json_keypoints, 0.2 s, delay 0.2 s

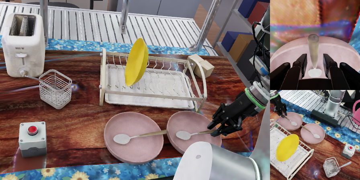R 354 -312 42, -3 46 -89, -100 6 6, 26. Camera -128 232 732, 68 -28 -68, -19 -96 20
{"arm": {"points": [357.4, -366.5, 148.3, 377.0, -312.9, 40.3, 331.3, -310.2, 43.0]}}

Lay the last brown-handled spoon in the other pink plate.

{"arm": {"points": [357.7, -369.6, 163.9, 377.0, -315.8, 55.9, 331.3, -313.2, 58.8]}}
